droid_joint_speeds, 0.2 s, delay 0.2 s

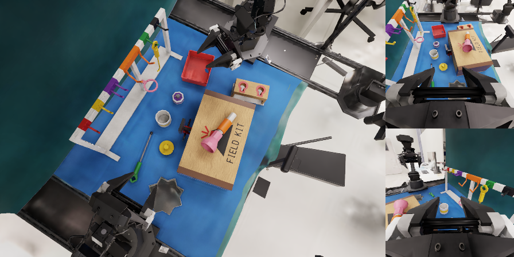R joints 27 -30 70 66 -65 -47, 45 -169 253, 50 86 1, 86 -50 4, 51. L joints -6 -68 57 5 40 -6, 3 255 269, 2 -86 -51, -100 -2 0, 68. Camera -118 201 891, 12 -22 -97, -87 -49 0

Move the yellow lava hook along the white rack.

[-0.09, 0.65, -0.33, 0.43, -0.45, 0.19, 0.39, -0.02, 0.00, 0.00, 0.02, 0.00, -0.02, 0.00]
